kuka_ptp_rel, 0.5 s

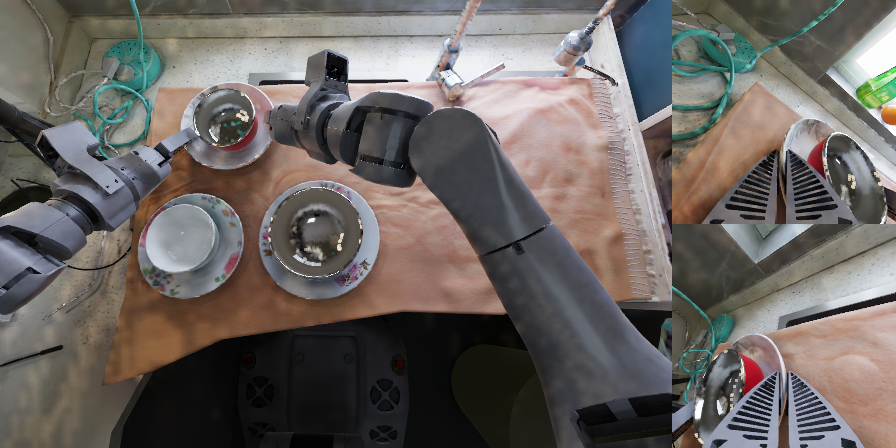R joints -15 -16 -38 -70 84 -42 -23, 669 77 27, 50 55 -67, 12 -81 -57, 8. L joints 52 10 -10 -103 -60 49 21, 634 240 23, 79 -19 -58, 23 -79 57, 8. Camera 345 -61 516, 24 3 -97, 2 -100 -2

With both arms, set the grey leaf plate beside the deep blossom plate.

R: PTP_REL {A1 -0.77, A2 -2.28, A3 4.72, A4 -9.34, A5 7.40, A6 -5.03, A7 -10.21}
R: GRIP(0.0)
L: PTP_REL {A1 -1.04, A2 -2.97, A3 -2.85, A4 -8.73, A5 -6.24, A6 7.59, A7 10.48}
L: GRIP(0.0)
